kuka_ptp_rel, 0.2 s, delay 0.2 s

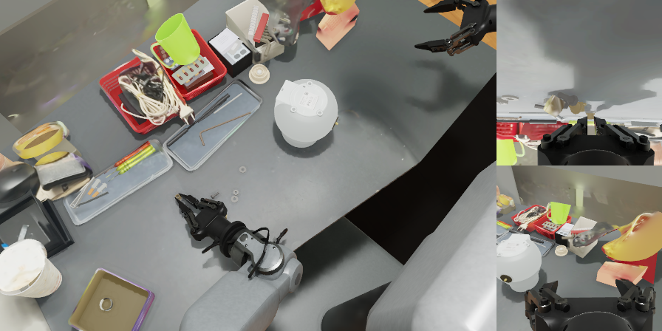R joints 84 -73 -86 117 3 -30 -78, 308 -451 220, 76 30 -58, 39 -92 3, 89. L joints 15 -60 86 -89 114 33 72, 484 104 14, 92 0 -40, 0 100 0, 12. Camera 169 229 973, 25 -27 -93, -74 -67 0

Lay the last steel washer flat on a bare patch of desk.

L: PTP_REL {A1 1.57, A2 1.06, A3 -2.78, A4 -0.93, A5 1.15, A6 -1.79, A7 -0.50}
L: GRIP(26.1)
